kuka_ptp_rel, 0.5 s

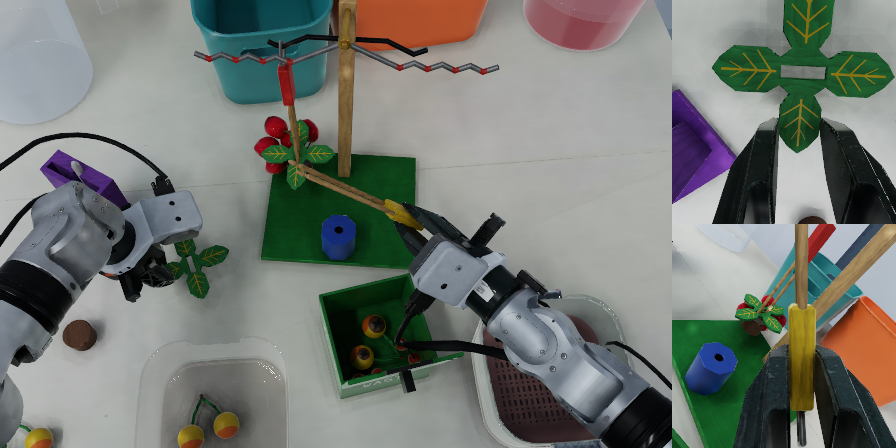R joints -27 -76 35 -17 34 -7 -2, 350 -127 155, 81 57 -12, 52 -61 60, 12. L joints -87 45 -81 36 -33 38 -61, 361 143 46, 8 -23 -97, -94 -35 1, 22. Camera 80 -32 682, 45 -4 -89, -9 -100 0

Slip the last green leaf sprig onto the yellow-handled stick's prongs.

R: GRIP(0.0)
L: PTP_REL {A1 -8.74, A2 15.86, A3 9.70, A4 -15.18, A5 -14.86, A6 13.19, A7 -5.94}
L: GRIP(15.6)
